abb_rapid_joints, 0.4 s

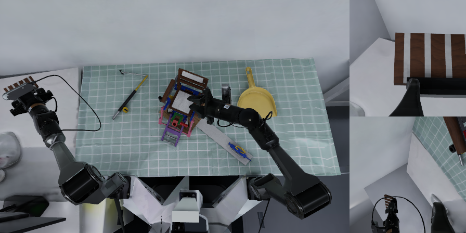R joints 27 74 -58 64 35 38, 291 -25 307, 43 80 -42, -54 -15 -83, 31. L joints 41 81 -64 36 13 -24, 327 610 324, 60 71 -38, 65 -70 -27, 63. Camera 0 -11 1062, 30 6 -95, 1 -100 -6
T_ROB_R: MoveAbsJ [26.5,73.6,-57.7,64.0,34.6,38.1], vmax, fine, tool0;
T_ROB_R: g_MoveTo 30.8;
T_ROB_L: MoveAbsJ [41.4,80.7,-64.0,35.7,12.7,-24.2], vmax, fine, tool0;
T_ROB_L: g_MoveTo 62.7;

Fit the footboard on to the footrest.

T_ROB_R: MoveAbsJ [25.6,77.5,-61.1,69.2,35.7,47.1], vmax, fine, tool0;
T_ROB_R: g_MoveTo 31.5;
T_ROB_L: MoveAbsJ [37.8,77.8,-63.6,36.3,6.9,-13.5], vmax, fine, tool0;
T_ROB_L: g_MoveTo 22.4;
